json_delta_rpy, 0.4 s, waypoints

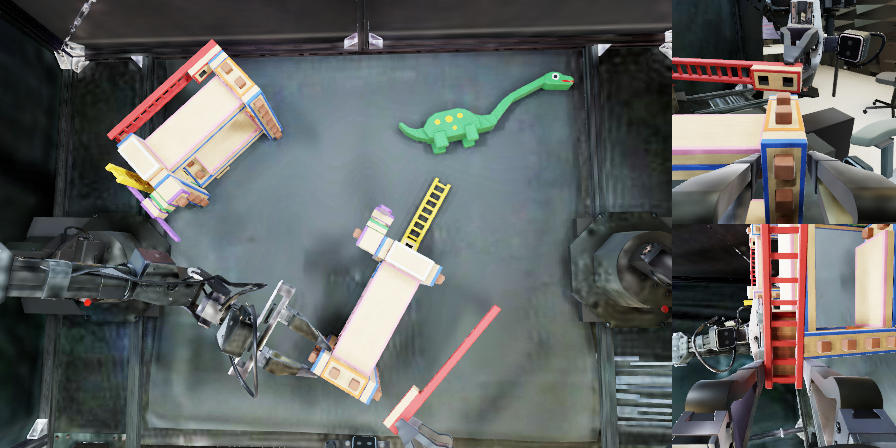R -219 -55 203, 64 73 -23, -14 -18 -97, 31. L -136 71 172, -49 -87 -9, -87 49 0, 31. Camera -6 5 862, 10 6 -99, 0 -100 -6

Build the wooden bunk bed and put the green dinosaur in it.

{"right": {"position": {"x": 6.6, "y": 3.7, "z": -16.1}, "rotation": {"roll": -0.2, "pitch": -1.4, "yaw": -0.2}, "grip": 0.00}, "left": {"grip": 0.00}}
